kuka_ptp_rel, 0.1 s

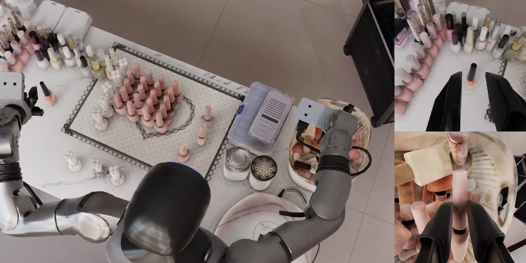R joints -86 -52 71 43 6 11 62, 416 -207 92, 36 12 -92, 93 -7 36, 13. L joints 27 63 66 -4 -63 58 -13, 210 442 167, 78 27 -56, 33 -95 0, 22. Camera -163 -116 1320, 34 14 -93, 38 -93 0

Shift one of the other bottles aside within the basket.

R: PTP_REL {A1 0.08, A2 -0.13, A3 -0.02, A4 0.05, A5 0.05, A6 -0.21, A7 0.12}
R: GRIP(28.5)
L: GRIP(22.9)
